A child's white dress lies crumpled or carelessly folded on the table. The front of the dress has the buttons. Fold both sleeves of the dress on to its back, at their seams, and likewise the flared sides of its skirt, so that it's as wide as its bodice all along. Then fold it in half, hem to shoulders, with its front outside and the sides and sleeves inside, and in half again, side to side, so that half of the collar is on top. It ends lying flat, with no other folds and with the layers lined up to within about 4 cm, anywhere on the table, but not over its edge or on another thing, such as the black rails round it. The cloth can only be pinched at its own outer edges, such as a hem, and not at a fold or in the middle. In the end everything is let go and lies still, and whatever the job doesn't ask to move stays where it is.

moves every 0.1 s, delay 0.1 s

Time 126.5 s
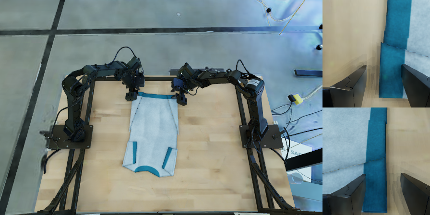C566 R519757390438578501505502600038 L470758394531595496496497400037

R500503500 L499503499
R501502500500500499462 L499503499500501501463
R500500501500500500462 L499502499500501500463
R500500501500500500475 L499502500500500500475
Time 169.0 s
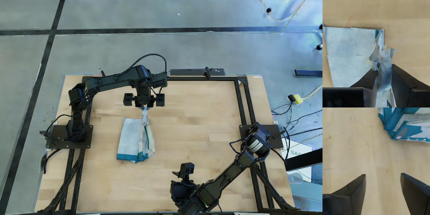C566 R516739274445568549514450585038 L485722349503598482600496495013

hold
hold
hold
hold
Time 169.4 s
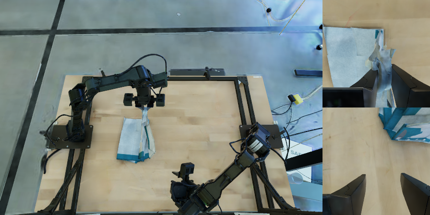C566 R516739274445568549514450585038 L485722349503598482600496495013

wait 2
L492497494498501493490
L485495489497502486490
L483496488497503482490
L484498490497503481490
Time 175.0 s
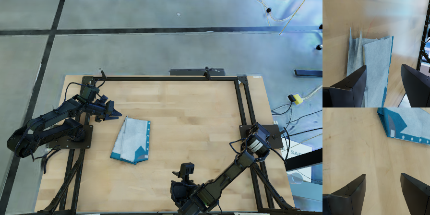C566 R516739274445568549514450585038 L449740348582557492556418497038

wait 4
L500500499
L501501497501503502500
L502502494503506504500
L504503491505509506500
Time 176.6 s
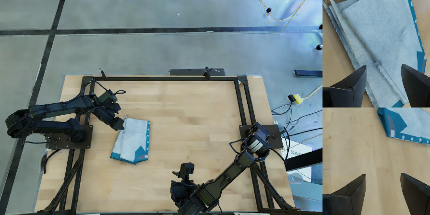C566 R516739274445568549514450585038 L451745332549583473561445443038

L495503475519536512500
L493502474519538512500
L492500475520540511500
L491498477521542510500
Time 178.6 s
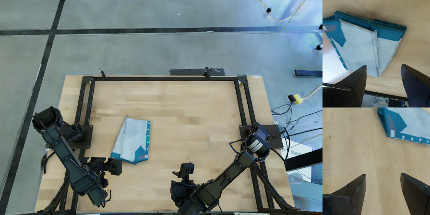C566 R516739274445568549514450585038 L443731293523583551403519514038

hold
hold
hold
hold
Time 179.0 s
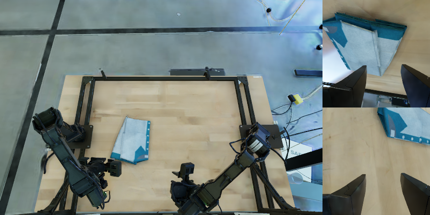C566 R516739274445568549514450585038 L443731293524582552403518516038

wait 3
L500515501
L500528500
L500531501
L500518500
L500515501
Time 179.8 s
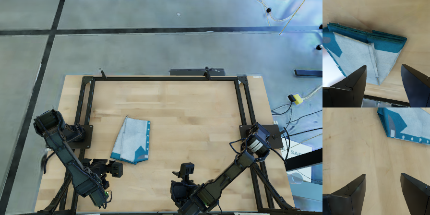C566 R516739274445568549514450585038 L443740293524582552403518515038

L500516500
L500516501
L500513500
L500510501
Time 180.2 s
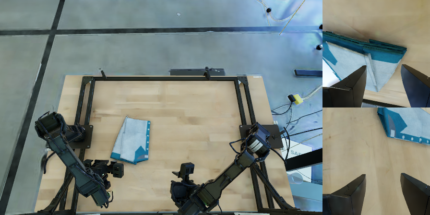C566 R516739274445568549514450585038 L443745293524582552403519515038

L500508501
L500506500
L500505500
L500505500
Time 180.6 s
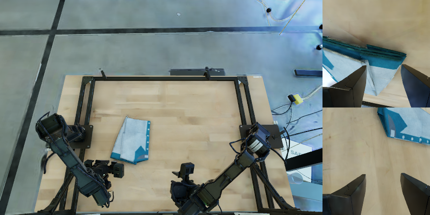C566 R516739274445568549514450585038 L443748293524582552403519515038

L500506501
L500505500
L499503500
L500502500
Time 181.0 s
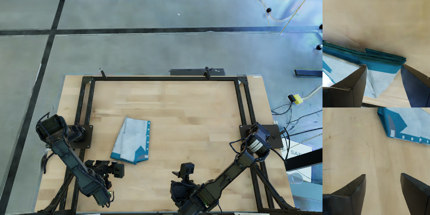C566 R516739274445568549514450585038 L443750293524582552403519515038

hold
hold
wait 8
L499500501498498499500
L498500504495493498500
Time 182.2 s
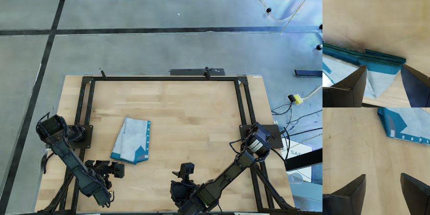C566 R516739274445568549514450585038 L443751293524582552403519515038

L496501509491486497500
L494502512487478496500
L492502513483471495500
L491502513481467494500
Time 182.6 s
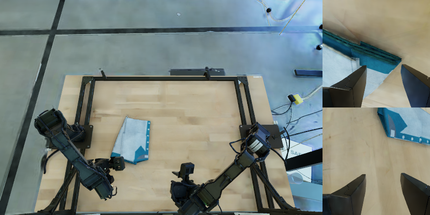C566 R516739274445568549514450585038 L441751297517588545403524490038

L490503513480464494500
L490504511479462494500
L490504509479462494500
L491503507480463495500
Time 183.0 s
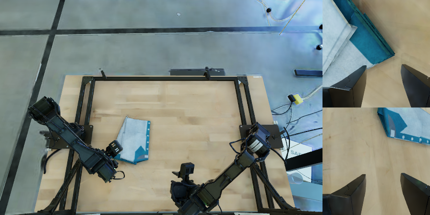C566 R516739274445568549514450585038 L437752302508596526425523438038

L492503506482466497500
L493503503484470498500
L494503502486475498500
L496502501489482498500
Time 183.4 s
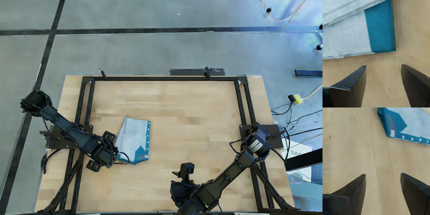C566 R516739274445568549514450585038 L434753304506600506462508408038

L498501500494489499500
L499500500498496500500
hold
hold
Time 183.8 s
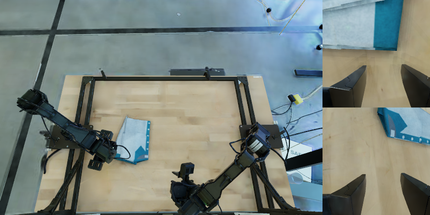C566 R516739274445568549514450585038 L433754304508600500476502403038

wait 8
L500503497
L500506495500501500500
L500507495
L500506497500501500500
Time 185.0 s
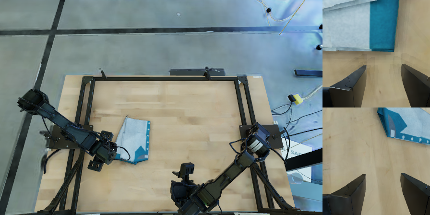C566 R516739274445568549514450585038 L433755303508600499474501403038

L500504497
L500504497
L500505497500501500500
L500505497
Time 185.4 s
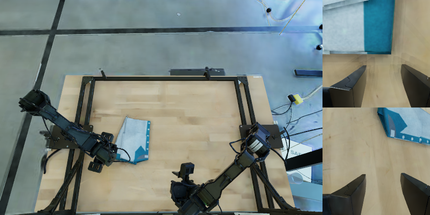C566 R516739274445568549514450585038 L433757302508600499473501404038

L499503498
hold
hold
hold
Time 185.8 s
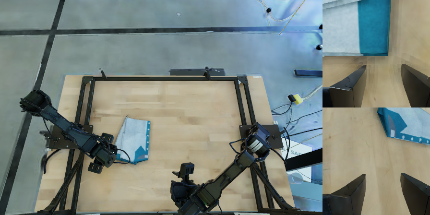C566 R516739274445568549514450585038 L433758301508600499472501404038

hold
L501499500500500500492
L502497500500500500492
L508497498500500500495
L511499497
L513500496
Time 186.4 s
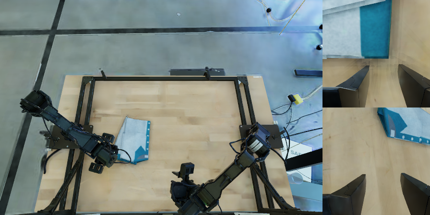C566 R516739274445568549514450585038 L434757301508600499473501404031

L512500496
L509500497
L507499498
L506499498
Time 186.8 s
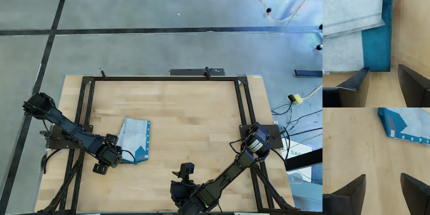C566 R516739274445568549514450585038 L439757300508600499473502404031

L506499499
L505500499
L505499498
L505499498
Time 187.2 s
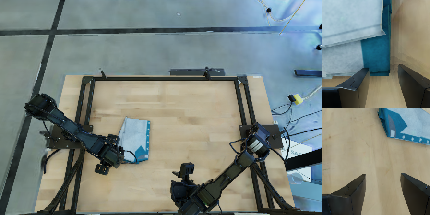C566 R516739274445568549514450585038 L441757299508600500473502404031

L504499499
hold
hold
hold
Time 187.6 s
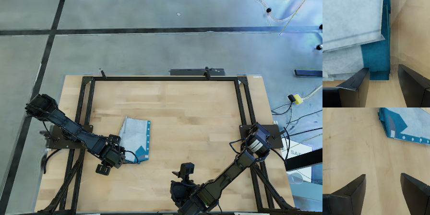C566 R516739274445568549514450585038 L442757299508600499473501404031

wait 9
L502500499
L504501498
L504501498
L502501499500500500469
L500500500500499500469
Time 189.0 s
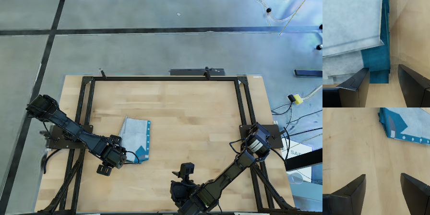C566 R516739274445568549514450585038 L443757298508600499473501404024

L500500500500500500482
L500500500500500500489
L500500500500500500489
L500500500500500500489
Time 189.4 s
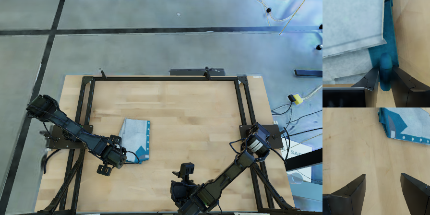C566 R516739274445568549514450585038 L443757298508600499473501404012

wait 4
L500491502501499498490
L501482503503499495490
L504475505506498494490
L505473507508497494490
L507473509509497496490
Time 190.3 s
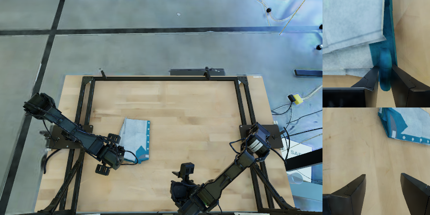C566 R516739274445568549514450585038 L444750300513599505474508404012

L508474511509497497490
L505484506505498498490
L501495502
hold
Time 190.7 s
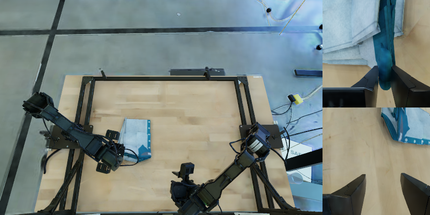C566 R516739274445568549514450585038 L446742303516597515478519404012

hold
hold
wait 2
L500500499502500508490
L500500498503500516490
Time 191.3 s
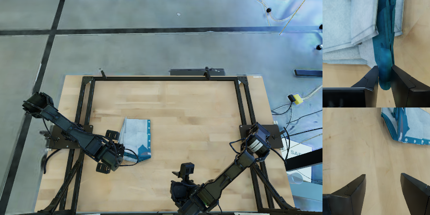C566 R516739274445568549514450585038 L447742302515598515478518404012

L502499498503499519490
L502500498503499520490
L505500497502497519490
L504500496502496519490
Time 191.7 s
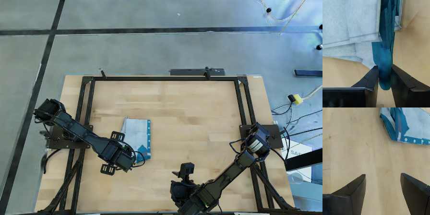C566 R516739274445568549514450585038 L447742301490598519476516404012

L510501496501493517490
L516501496499491514490
L519504496498490507490
L520506496497490502490
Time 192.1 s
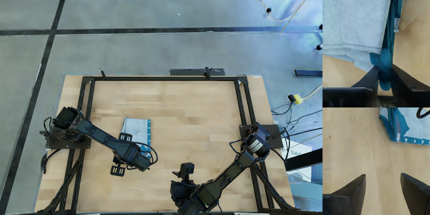C566 R516739274445568549514450585038 L452742300467593516483511402012

L512504497498494500490
L508506498498494495490
L507510496497495492490
L507511496497495492490
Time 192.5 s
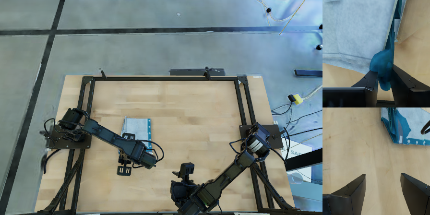C566 R516739274445568549514450585038 L456745299468594510492508401012

L504509498498497493490
L501507499499498494490
L500506499499499494490
L500505500499499495490
